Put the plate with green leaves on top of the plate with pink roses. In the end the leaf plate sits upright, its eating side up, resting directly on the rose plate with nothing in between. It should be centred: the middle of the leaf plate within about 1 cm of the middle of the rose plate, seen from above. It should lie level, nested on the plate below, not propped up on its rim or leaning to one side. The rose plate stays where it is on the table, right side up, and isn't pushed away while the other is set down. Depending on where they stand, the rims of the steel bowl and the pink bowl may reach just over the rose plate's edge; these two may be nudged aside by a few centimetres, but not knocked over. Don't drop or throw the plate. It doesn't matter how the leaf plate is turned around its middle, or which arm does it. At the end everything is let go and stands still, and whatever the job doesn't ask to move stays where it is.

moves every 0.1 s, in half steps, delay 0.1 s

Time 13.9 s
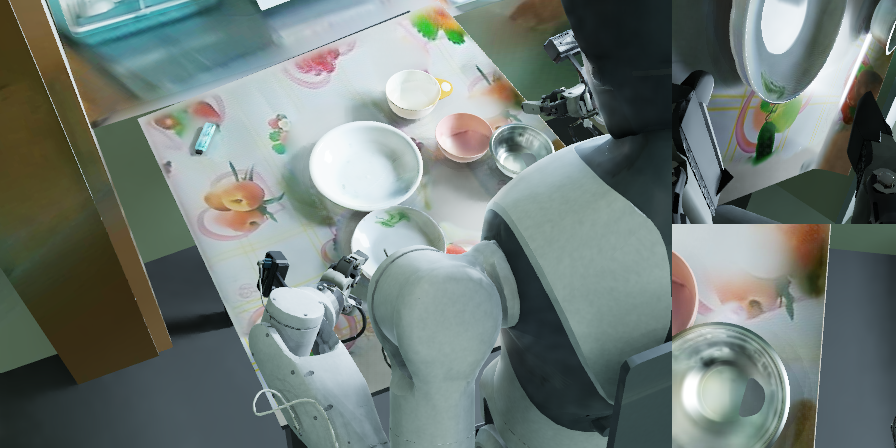C556 R591773506460560569587501550121e647766397 L504783418538561570529420553060e520744305

done
